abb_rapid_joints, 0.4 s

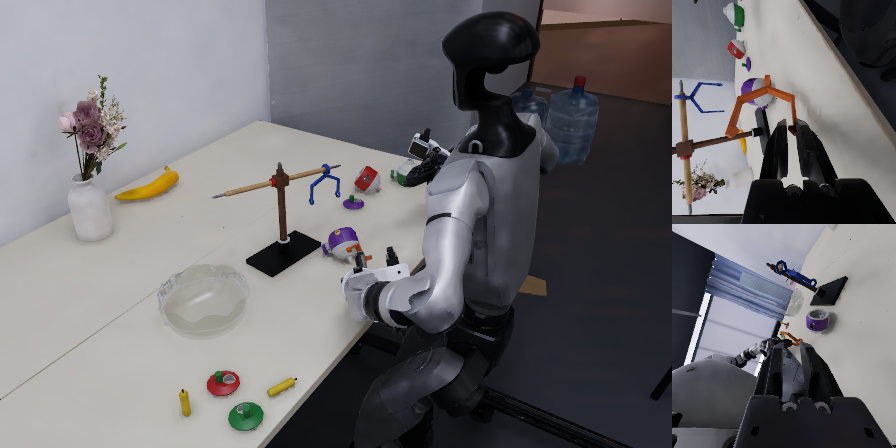R joints 6 -54 -13 -3 82 61 56, 209 -151 136, 38 92 -8, 36 -22 -91, 17. L joints 20 67 -15 -21 42 -28 -1, 176 113 44, 49 -72 -50, -44 29 -85, 8. Camera -264 889 718, 46 -72 -52, -84 -54 0
T_ROB_R: MoveAbsJ [5.6,-54.1,-12.9,-3.0,82.3,61.2,56.2], vmax, fine, tool0;
T_ROB_R: g_MoveTo 17.1;
T_ROB_L: MoveAbsJ [19.7,67.2,-15.0,-21.0,42.0,-28.2,-1.4], vmax, fine, tool0;
T_ROB_L: g_MoveTo 8.3;

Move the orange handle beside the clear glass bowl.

T_ROB_R: g_MoveTo 16.7;
T_ROB_L: MoveAbsJ [19.1,69.1,-16.0,-9.0,22.0,-36.4,-2.0], vmax, fine, tool0;
T_ROB_L: g_MoveTo 0.0;
